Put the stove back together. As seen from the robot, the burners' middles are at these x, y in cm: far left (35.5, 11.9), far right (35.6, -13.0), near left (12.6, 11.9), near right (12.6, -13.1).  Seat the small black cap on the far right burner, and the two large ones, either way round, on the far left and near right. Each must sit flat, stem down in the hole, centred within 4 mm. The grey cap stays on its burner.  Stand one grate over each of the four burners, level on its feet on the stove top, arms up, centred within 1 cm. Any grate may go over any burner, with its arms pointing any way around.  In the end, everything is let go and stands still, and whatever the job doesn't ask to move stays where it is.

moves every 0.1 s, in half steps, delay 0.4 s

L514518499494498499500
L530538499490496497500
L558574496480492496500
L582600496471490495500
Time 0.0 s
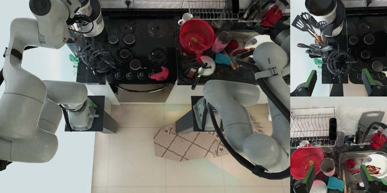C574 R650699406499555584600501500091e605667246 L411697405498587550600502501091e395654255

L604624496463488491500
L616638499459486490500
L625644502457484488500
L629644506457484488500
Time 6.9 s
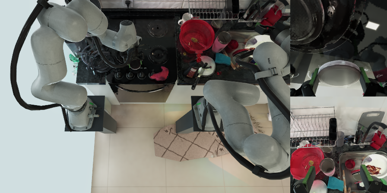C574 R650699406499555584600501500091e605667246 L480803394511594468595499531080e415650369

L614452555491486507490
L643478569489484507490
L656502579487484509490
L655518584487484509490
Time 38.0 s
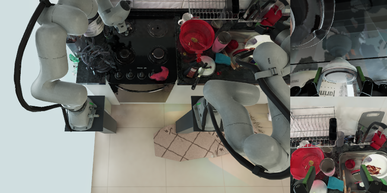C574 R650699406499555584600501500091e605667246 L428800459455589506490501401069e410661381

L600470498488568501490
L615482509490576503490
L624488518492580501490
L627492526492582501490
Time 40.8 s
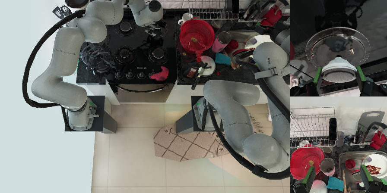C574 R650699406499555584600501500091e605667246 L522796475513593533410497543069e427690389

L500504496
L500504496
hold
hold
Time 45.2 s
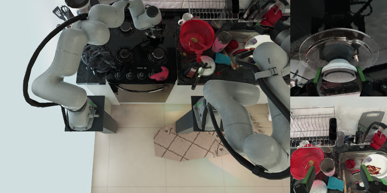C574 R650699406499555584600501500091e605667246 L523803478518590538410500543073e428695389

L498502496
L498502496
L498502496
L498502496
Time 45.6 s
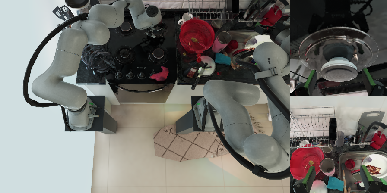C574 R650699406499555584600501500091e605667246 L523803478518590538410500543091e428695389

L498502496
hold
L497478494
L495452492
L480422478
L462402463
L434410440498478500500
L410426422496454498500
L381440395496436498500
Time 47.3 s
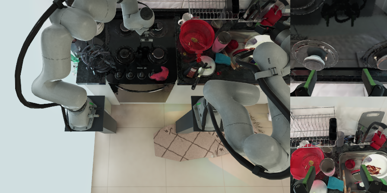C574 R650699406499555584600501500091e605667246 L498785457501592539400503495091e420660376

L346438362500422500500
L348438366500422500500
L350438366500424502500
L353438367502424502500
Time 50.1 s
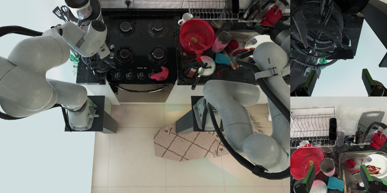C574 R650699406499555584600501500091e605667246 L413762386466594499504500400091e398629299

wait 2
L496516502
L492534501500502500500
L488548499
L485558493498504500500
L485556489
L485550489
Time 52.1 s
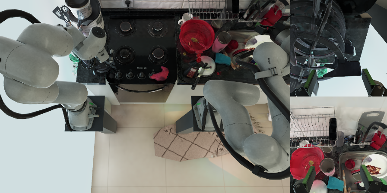C574 R650699406499555584600501500091e605667246 L410776387466594499502499400091e402627315

L498496500
L498496500
L498496500
L498496500
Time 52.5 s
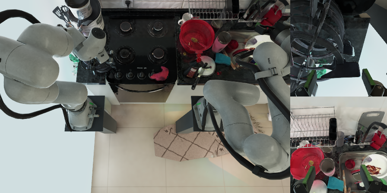C574 R650699406499555584600501500091e605667246 L409777386466594499502499400091e402627315

hold
hold
hold
hold
hold
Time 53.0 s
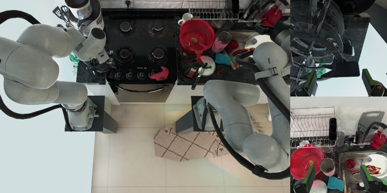C574 R650699406499555584600501500091e605667246 L409777386466594499502500400091e402627314

hold
L502500500498500500460
L502500500498500500460
L502500500498500500460
L502500500498500500460
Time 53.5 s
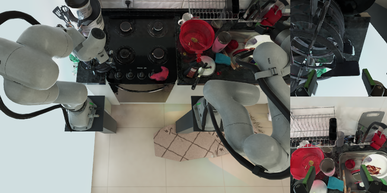C574 R650699406499555584600501500091e605667246 L409776386466594500502500400091e402627314

L502500500498500500460
L502500500498500500460
L502500500498500500460
hold
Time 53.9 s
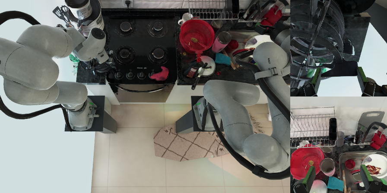C574 R650699406499555584600501500091e605667246 L409776386466594500502500400075e402627314

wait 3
L500482500
L500462500
L507446505
L513432515502502500490
L540438540506510499490
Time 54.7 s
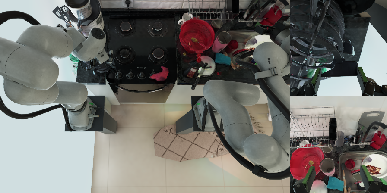C574 R650699406499555584600501500091e605667246 L409776386466594499502500400075e402627313

L562450562506516499490
L595464585504522500490
L618476603502528500490
L636486616500532500490
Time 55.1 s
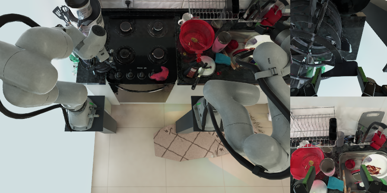C574 R650699406499555584600501500091e605667246 L411772385465594497501497400075e401627311

L645494625498532500490
L647500629498532502490
L647506633498530502490
L648510635498530502490
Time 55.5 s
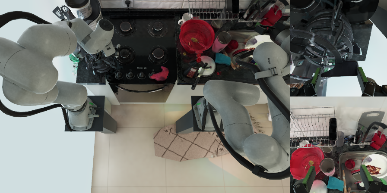C574 R650699406499555584600501500091e605667246 L423766396467594504490500401075e402627314

L646516635500530502490
L646520637500530502490
L646526637500530502490
L646530637500532502490
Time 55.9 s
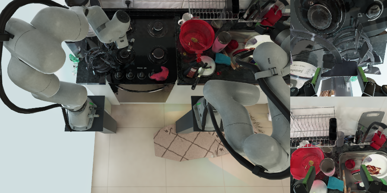C574 R650699406499555584600501500091e605667246 L444766411468594509472500404075e407630333

L644536639500532502490
L642540639502532504490
L640544641502532504490
L638546643502532504490
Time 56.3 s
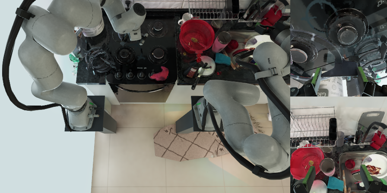C574 R650699406499555584600501500091e605667246 L466768427470595514457500410075e413638352

L636546644502532504490
L619548629504528504490
L600552617506524503490
L567566590506516503490
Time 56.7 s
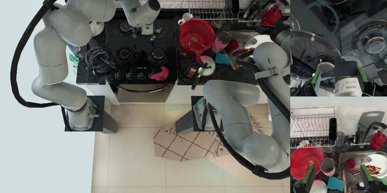C574 R650699406499555584600501500091e605667246 L487773443474595518442499418075e422652367

L541576570506508503490
L519574552506504503490
L506566544506502503490
L504548538508502503490
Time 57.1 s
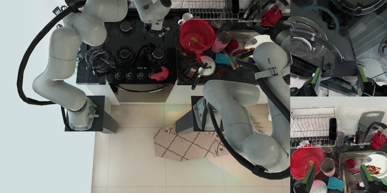C574 R650699406499555584600501500091e605667246 L504781456477595520431499427075e432669376

L503534536508504503490
L505514536510504501490
L503504532510504501490
L501502528508504501490
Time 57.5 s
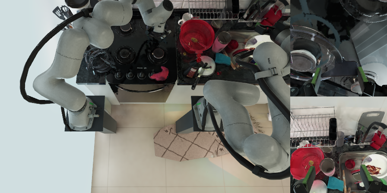C574 R650699406499555584600501500091e605667246 L507794459476595519430497428075e437680380

L499502528508504501490
L499502528508502501490
L499502526508502501490
L500502522508502501490
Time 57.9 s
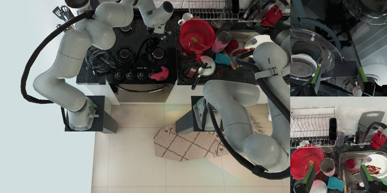C574 R650699406499555584600501500091e605667246 L508796460476595520430497428075e438684380

L502500516506502499490
L503496510
L505494506
L502494502
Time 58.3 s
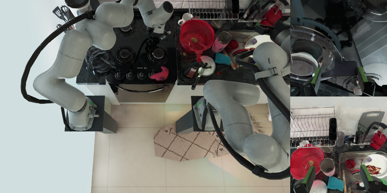C574 R650699406499555584600501500091e605667246 L507797462475594522430498429075e438684380

L500496500
hold
hold
hold
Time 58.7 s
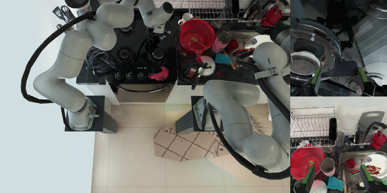C574 R650699406499555584600501500091e605667246 L508797464476594524429499430075e439685380

L500502498
L500504496
L500508496
L500510496
L500514498
L500514498
L500512498
L502508498
L502506500
L502504500
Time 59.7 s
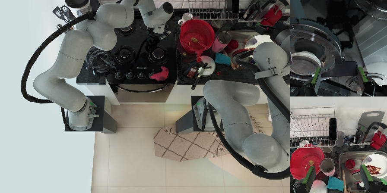C574 R650699406499555584600501500091e605667246 L508798464476594524429500430075e439685380

L502504500
L502504500
hold
hold
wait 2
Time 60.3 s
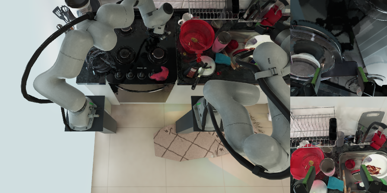C574 R650699406499555584600501500091e605667246 L508799463476594524429500430075e439686380

L498500500
L498498498
L498498498498500500517
L498498498498500500517
L498498498498500500517
L498500496498500500511
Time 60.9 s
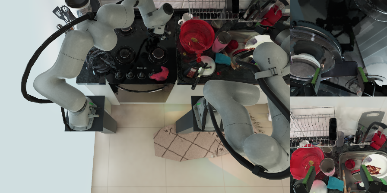C574 R650699406499555584600501500091e605667246 L508799463476594524429500429075e439686380

L495506490
L493508489
L493508489
L493508489
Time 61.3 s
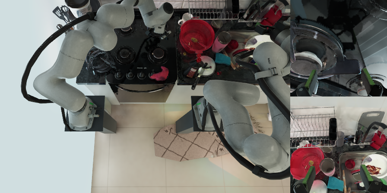C574 R650699406499555584600501500091e605667246 L509798465476594524430501429090e439686380

L495506490
L495504492
L496500496
L498498498
L500478496
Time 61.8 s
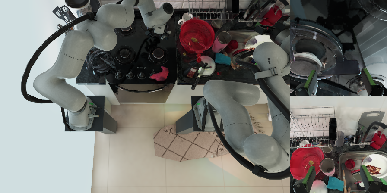C574 R650699406499555584600501500091e605667246 L509798464476594524429500429091e439686380

L501456494
L491426485
L475400474
L435404454494498497500
L395416436489494493500
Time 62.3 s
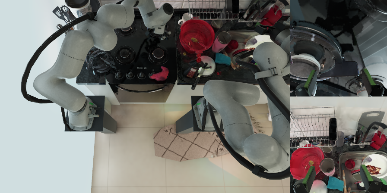C574 R650699406499555584600501500091e605667246 L508799464476594524429500429091e439685380

L360432421487490489500
L341444411489490485500
L334448403491490485500
L333446395491490485500
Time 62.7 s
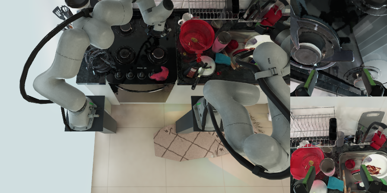C574 R650699406499555584600501500091e605667246 L506788462477594523430500428091e435677379

L337444393491490485500
L341440395492490485500
L344440398492490485500
L344440402494490484500
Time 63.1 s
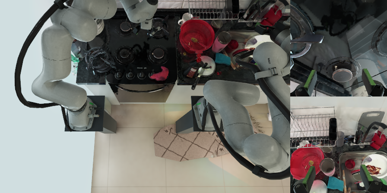C574 R650699406499555584600501500091e605667246 L485782454481597515435499424091e421659375

L346440406494490484500
L347440410497490486500
L351442414499492488500
L358442419501492488500
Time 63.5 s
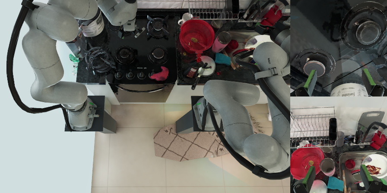C574 R650699406499555584600501500091e605667246 L462776441488599507440498420091e407643363

L377456431503494490500
L396470444503494492500
L430496464506496495500
L460516482508498497500
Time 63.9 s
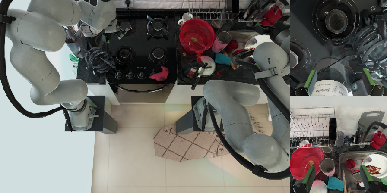C574 R650699406499555584600501500091e605667246 L440770428496600499445497417091e401633346

L485516495508500499500
L498510504506502499500
L503500512506502499500
L504496516506502499500
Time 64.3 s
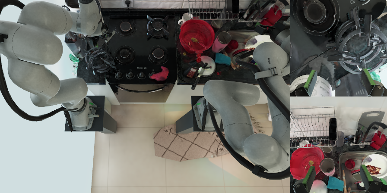C574 R650699406499555584600501500091e605667246 L424768419499600497448497414091e401629332

L504496516506502499500
L504496516506502499500
L503496514
L503498510
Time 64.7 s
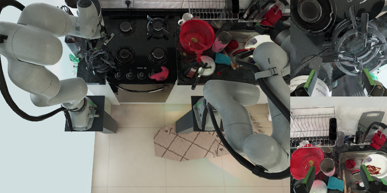C574 R650699406499555584600501500091e605667246 L423770417499600497449497414091e401629332

L501500506
hold
hold
hold
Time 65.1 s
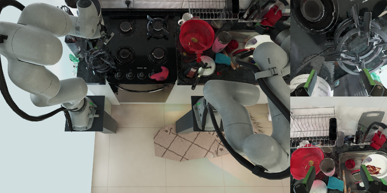C574 R650699406499555584600501500091e605667246 L423769419500600499448499414091e401629332

hold
L500520502
L500538502500496498500
L500554500500494498500
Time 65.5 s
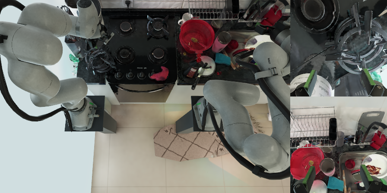C574 R650699406499555584600501500091e605667246 L423769419499600500448500415091e401629332

L498562498498492498500
L496558498498492498500
L496552500498492500500
L496542500500494500500
L498536502
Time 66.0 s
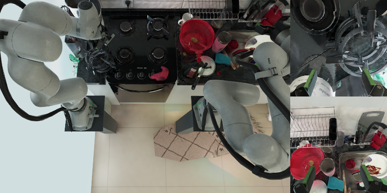C574 R650699406499555584600501500091e605667246 L423773420500600500447500415091e400630336

L498528502
L498524502
L500516502
L500508502
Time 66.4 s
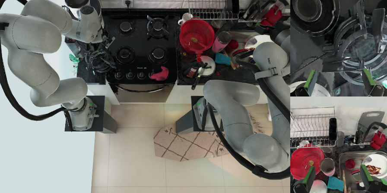C574 R650699406499555584600501500091e605667246 L423781419500600500448500415091e398632343

L500504502
hold
hold
hold
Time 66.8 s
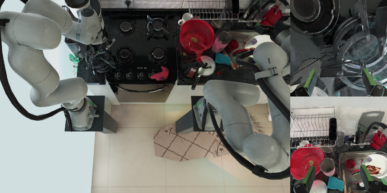C574 R650699406499555584600501500091e605667246 L423784419500600500448500415091e397633347

hold
hold
hold
hold
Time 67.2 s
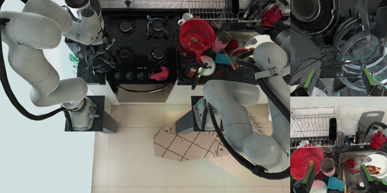C574 R650699406499555584600501500091e605667246 L423785419500600500449500414091e397633347

hold
hold
hold
hold
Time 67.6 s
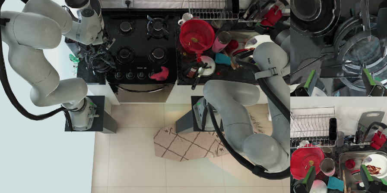C574 R650699406499555584600501500091e605667246 L423785419500600500450500413091e397633347

L500500500498500500460
L500500500498500500460
L500500500498500500460
L500500498498500500460
L500500498498500500460
L500500498498500500460
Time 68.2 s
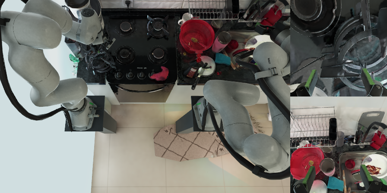C574 R650699406499555584600501500091e605667246 L423785420500600500450500413084e397633347

L500500498498500500460
hold
hold
hold
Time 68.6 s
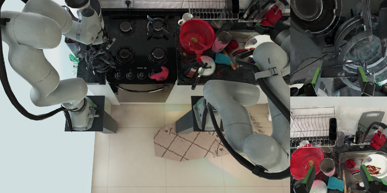C574 R650699406499555584600501500091e605667246 L423785420500600500450500413074e397633348

hold
L500480498
L500460496
L508444499500498500490
L512428503504498502490
L545428508504482502490
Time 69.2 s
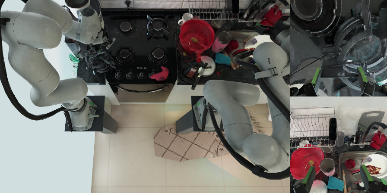C574 R650699406499555584600501500091e605667246 L423785420500600500450500413074e397633348

L575436511504468504490
L620446517504448504490
L653452522504434504490
L673462526504426502490
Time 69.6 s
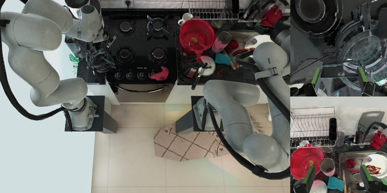C574 R650699406499555584600501500091e605667246 L425781420501600497452498412074e398632345

L680472531502422502490
L682488537502420500490
L681502541500418500490
L681518543500418500490
